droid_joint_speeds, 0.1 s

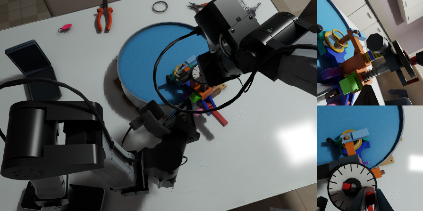R joints 47 91 82 -53 12 14, 291 -38 211, 47 21 -86, 49 -87 6, 12. L joints -76 106 23 76 -65 -63, 229 18 137, 98 -19 -5, -6 -53 84, 0. Camera -88 -1 737, 46 12 -88, 13 -99 -7

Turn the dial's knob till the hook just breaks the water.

[0.01, 0.00, 0.00, 0.00, 0.02, 0.02, 0.94, 0.00, 0.00, 0.00, 0.00, 0.00, 0.00, 1.00]
